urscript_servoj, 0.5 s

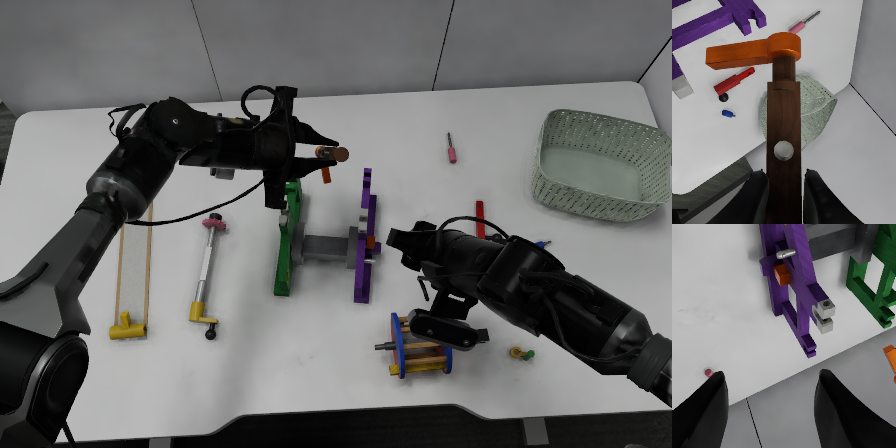R joints 44 81 -59 -17 43 -109, 283 -97 219, 51 22 -83, 20 91 37, 41. L joints -17 105 -88 -52 51 -60, 407 23 252, 26 -75 -61, 83 -14 54, 16. Camera 14 11 861, 43 0 -90, -4 -100 -2
servoj([0.7639, 1.4070, -1.0331, -0.3013, 0.7547, -1.9106]) # right
rq_move(152) # right
servoj([-0.2953, 1.8327, -1.5333, -0.9054, 0.8868, -1.0467]) # left
rq_move(215) # left

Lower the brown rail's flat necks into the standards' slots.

servoj([0.9280, 1.5864, -1.1176, -0.8959, 0.7110, -1.9048]) # right
rq_move(153) # right
servoj([-0.3267, 1.8066, -1.4096, -1.2271, 0.8719, -1.0581]) # left
rq_move(255) # left
